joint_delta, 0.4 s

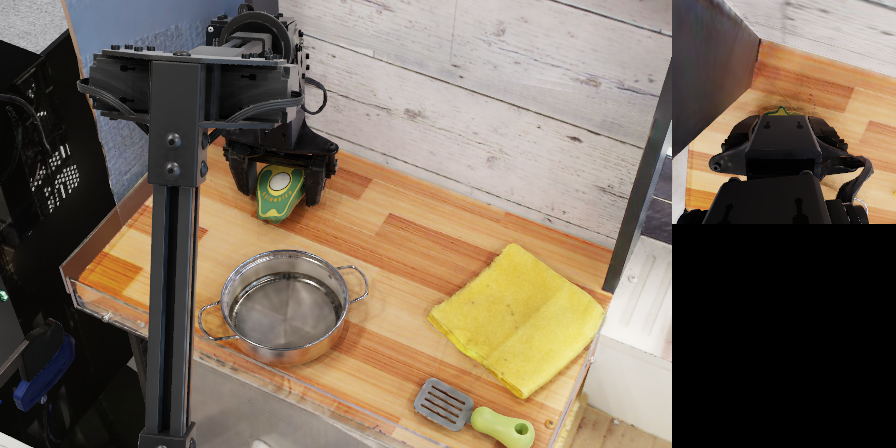R joints 22 38 -6 0 55 7, 372 155 19, 0 1 -100, 27 -96 -1, 50. Camera -162 -193 684, 58 32 -75, 48 -88 0

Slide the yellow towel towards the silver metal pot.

R383391605499505461501
